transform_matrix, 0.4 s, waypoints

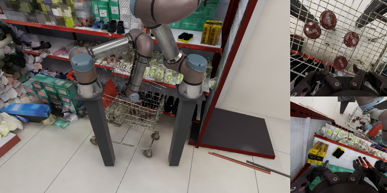R 377 -372 293, 49 1 -87, -3 100 0, 87. L 346 41 -533, 16 0 -99, -1 100 0, 87. Camera -799 -27 492, 77 0 -64, 0 -100 1
right matrix: -0.869 -0.027 0.494 0.377 -0.024 1.000 0.014 -0.372 -0.494 0.000 -0.869 0.293; gripper: 0.087
left matrix: -0.987 -0.015 0.159 0.346 -0.015 1.000 -0.002 0.041 -0.159 -0.005 -0.987 -0.533; gripper: 0.087

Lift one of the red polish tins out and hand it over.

left matrix: -0.988 -0.015 0.153 0.348 -0.015 1.000 -0.001 0.043 -0.153 -0.004 -0.988 -0.576; gripper: 0.084
